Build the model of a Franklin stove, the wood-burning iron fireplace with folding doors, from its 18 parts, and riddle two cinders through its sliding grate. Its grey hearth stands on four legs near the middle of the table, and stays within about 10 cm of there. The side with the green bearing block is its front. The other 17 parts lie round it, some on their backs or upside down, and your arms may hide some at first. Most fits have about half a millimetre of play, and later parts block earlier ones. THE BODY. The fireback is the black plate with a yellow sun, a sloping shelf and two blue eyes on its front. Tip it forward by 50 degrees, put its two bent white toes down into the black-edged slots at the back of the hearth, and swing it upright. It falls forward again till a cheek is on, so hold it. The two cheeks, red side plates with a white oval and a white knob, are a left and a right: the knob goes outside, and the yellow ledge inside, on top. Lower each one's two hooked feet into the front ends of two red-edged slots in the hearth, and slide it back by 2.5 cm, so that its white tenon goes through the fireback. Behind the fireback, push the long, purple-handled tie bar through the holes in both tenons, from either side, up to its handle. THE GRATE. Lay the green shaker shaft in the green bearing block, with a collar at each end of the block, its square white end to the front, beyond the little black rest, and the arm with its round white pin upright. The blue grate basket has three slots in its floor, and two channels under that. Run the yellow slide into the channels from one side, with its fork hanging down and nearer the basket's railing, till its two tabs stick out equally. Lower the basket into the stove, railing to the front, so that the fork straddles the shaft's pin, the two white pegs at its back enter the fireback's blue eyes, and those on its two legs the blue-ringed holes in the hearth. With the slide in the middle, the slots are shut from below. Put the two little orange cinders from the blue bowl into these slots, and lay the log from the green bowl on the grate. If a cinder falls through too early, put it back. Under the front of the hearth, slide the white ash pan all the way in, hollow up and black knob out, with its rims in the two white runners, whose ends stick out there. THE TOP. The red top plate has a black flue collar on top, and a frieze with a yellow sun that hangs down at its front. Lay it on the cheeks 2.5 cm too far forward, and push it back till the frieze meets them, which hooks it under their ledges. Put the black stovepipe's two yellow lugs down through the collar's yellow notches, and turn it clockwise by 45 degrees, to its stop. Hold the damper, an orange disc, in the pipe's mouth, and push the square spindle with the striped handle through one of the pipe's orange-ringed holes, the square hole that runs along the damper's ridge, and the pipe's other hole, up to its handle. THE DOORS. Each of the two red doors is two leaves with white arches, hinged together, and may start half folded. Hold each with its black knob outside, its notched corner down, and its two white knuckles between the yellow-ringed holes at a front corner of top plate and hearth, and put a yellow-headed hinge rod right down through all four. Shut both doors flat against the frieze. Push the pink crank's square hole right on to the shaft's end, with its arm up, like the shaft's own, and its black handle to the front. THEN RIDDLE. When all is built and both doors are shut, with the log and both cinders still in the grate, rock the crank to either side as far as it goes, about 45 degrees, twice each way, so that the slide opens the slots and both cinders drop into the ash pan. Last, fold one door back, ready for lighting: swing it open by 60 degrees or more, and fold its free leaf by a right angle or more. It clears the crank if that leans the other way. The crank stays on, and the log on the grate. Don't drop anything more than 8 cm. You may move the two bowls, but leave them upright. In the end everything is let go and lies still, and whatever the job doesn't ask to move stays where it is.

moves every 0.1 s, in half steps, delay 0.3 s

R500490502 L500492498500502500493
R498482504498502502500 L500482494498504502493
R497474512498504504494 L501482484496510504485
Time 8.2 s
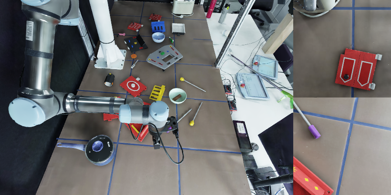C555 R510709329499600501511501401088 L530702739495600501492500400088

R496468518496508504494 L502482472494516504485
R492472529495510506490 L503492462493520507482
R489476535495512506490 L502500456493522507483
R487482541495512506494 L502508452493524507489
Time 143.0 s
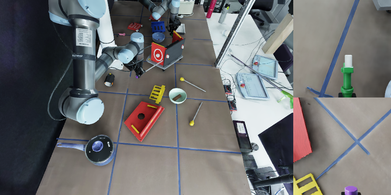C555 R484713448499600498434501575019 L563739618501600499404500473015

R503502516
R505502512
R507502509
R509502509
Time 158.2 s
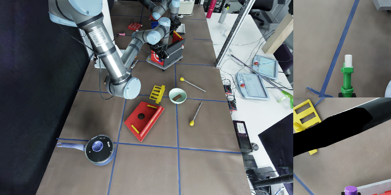C555 R528713490502600499434502575019 L563739618501600499404500473015

R459500469
R459500467
R459500467
R463500471
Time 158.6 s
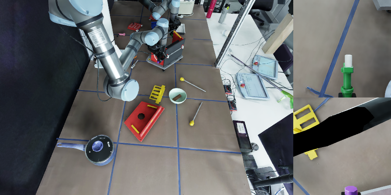C555 R525713487502600499434502575019 L563739618501600499404500473015

R463498471
R463498471
R461498471
R461500469
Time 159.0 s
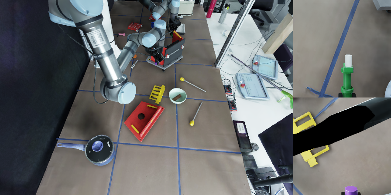C555 R520713483501600499434502575019 L563739618501600499404500473015

R461500469
R461500469
R459500467
R461498469
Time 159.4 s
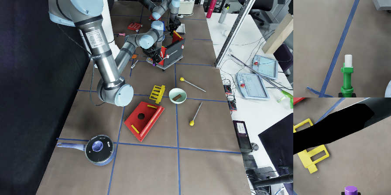C555 R516713479501600499434502575019 L563739618501600499404500473015

R461498469
R461498469
R461498469
R461498469
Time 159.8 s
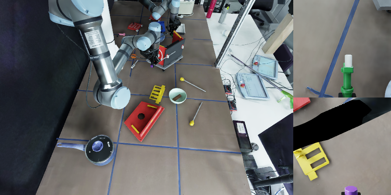C555 R512713475501600499434502575019 L563739618501600499404500473015

R459498469
R459500469
R459500469
R461500471
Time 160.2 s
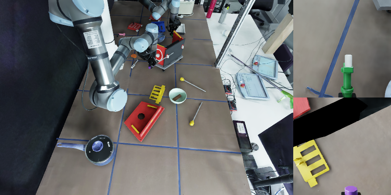C555 R507713472501600499434502575019 L563739618501600499404500473015

R461498471
R461498469
R461498469
R463498471
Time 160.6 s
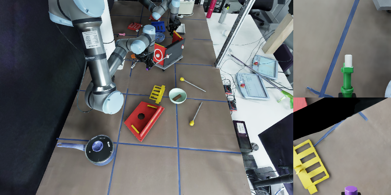C555 R503713468502600499434502575019 L563739618501600499404500473015

R466498475
R470498476
R474498480
R477498484
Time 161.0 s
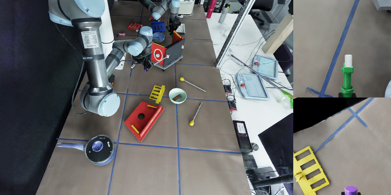C555 R499713464502600499434502575019 L563739618501600499404500473015

R481498486
R481498488
R481498488
R481498488
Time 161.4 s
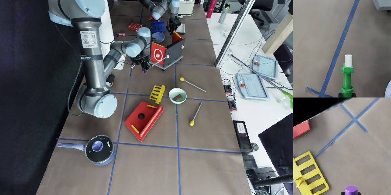C555 R496713461502600499434502575019 L563739618501600499404500473015

R481498488
R483498487
R483498489
R483498489
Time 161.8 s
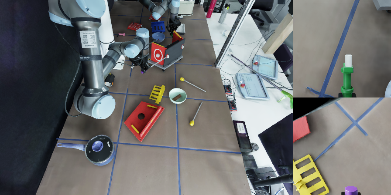C555 R494713460502600499434502575019 L563739618501600499404500473015

R485498491
R487498493
R487498493
R487498493
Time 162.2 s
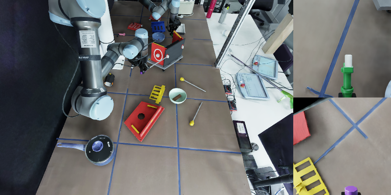C555 R492713458502600499434502575019 L563739618501600499404500473015

R487498493
R487498493
R490498495
R490498495
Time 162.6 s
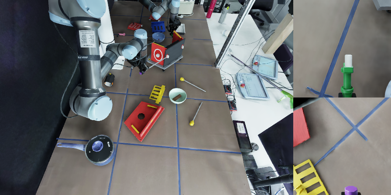C555 R491713457502600499434502575019 L563739618501600499404500473015

R492498497
R492498497
R492498497
R492498497
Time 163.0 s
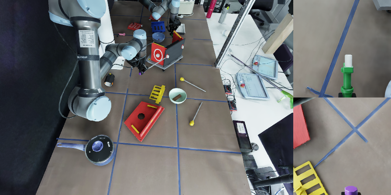C555 R490713456502600499434502575019 L563739618501600499404500473015

R492498497
R492498497
R492498497
R492498497
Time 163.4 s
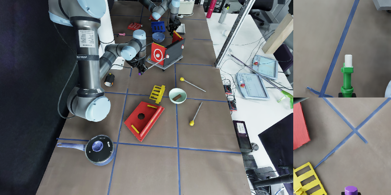C555 R489713455502600499434502575019 L563739618501600499404500473015

R492498497
R492498497
R492498499
R494498499
